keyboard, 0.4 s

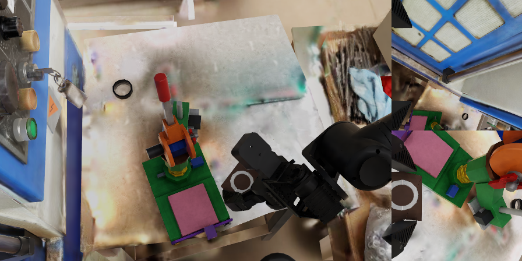R 89 958 272, -39 87 30, 60 0 80, 79. L -209 511 -73, -32 84 44, 81 0 59, 108. Camera 1039, 0 93 37, 100 0 0

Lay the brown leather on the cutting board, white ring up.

R> a47 f2 s25 q17 x41
